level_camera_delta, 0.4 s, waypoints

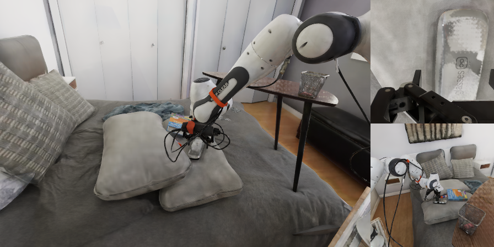R 98 534 832, 6 99 13, -96 3 27, 88. Camera 245, 3 44 90, 100 -6 0

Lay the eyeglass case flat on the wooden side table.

R496520505501500503500
